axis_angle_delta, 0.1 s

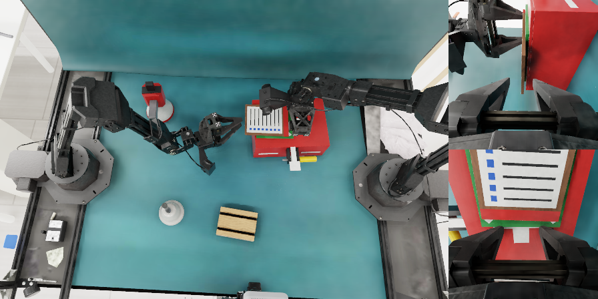R 173 -179 102, 0 0 -100, 100 4 0, 50. L 155 -10 97, 38 -92 0, 0 0 -100, 29. Camera -254 9 988, 34 2 -94, 5 -100 0

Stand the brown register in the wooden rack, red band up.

right position: 0.0 0.0 0.0; gripper: 5.0
left position: 0.9 -2.0 0.0; gripper: 2.8
